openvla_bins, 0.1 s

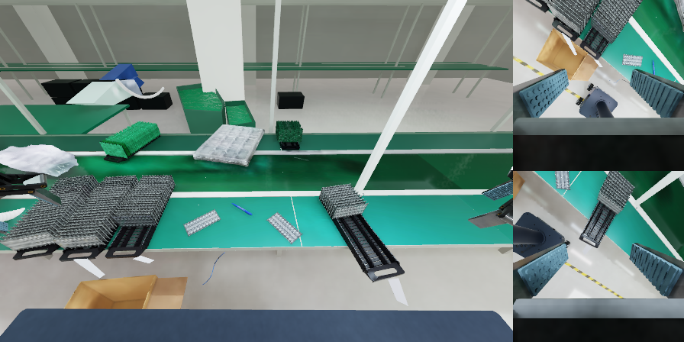R 497 85 386, 0 55 84, 76 -55 35, 84. L -489 97 384, 0 57 82, 78 -52 36, 84. Base. Camera 750, 0 -77 -63

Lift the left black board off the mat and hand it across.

128 128 128 128 128 128 255 128 128 128 128 128 128 255 132 127 128
